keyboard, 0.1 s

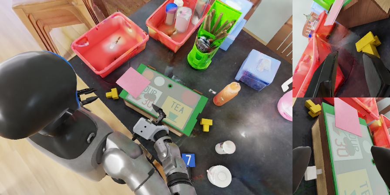R 0 653 177, -40 45 80, 57 -55 60, 76. L -218 731 287, 90 19 38, 8 81 -59, 30. Camera 809, -1 94 35, 100 1 0

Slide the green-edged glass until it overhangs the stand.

R> d3 f4 s1 i1 l4 L> d6 s2 i4 e2 l1 x3
